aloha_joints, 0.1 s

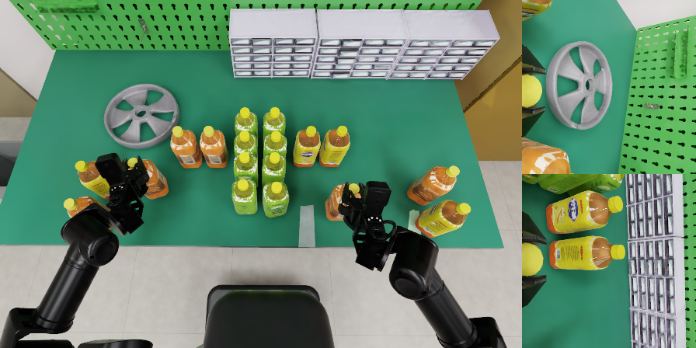R joints 9 -46 3 -141 -81 44 -61, 443 -242 242, 85 -5 -52, -6 -100 0, 31. L joints 10 53 4 -123 76 32 50, 507 406 237, 85 28 -45, 31 -95 0, 31. Camera 151 5 1034, 38 2 -92, 3 -100 -1
[0.180, 0.927, 0.071, -2.152, 1.323, 0.563, 0.879, 0.30, 0.153, -0.805, 0.054, -2.469, -1.410, 0.762, -1.065, 0.30]

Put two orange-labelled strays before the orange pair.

[0.181, 0.944, 0.086, -2.159, 1.315, 0.560, 0.846, 0.00, 0.169, -0.820, 0.077, -2.531, -1.389, 0.771, -1.022, 0.00]
